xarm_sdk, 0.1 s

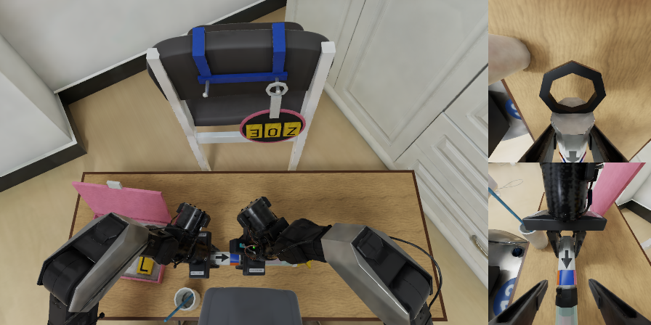R 287 31 434, -1 50 -87, 100 2 0, 55. L 284 94 382, 0 -44 -90, 100 1 0, 32. Camera 160 -1 1276, 41 3 -91, 2 -100 -2
right.set_servo_cartesian([287.1, 31.0, 433.8, 179.9, -30.0, 90.9])
right.set_gripper_position(500)
left.set_servo_cartesian([283.7, 93.6, 382.3, -179.8, 25.8, 90.8])
left.set_gripper_position(288)

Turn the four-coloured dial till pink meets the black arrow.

right.set_servo_cartesian([286.3, 34.5, 428.6, 180.2, -30.1, 90.9])
right.set_gripper_position(509)
left.set_servo_cartesian([283.8, 93.4, 382.4, -179.8, 25.8, 90.8])
left.set_gripper_position(166)
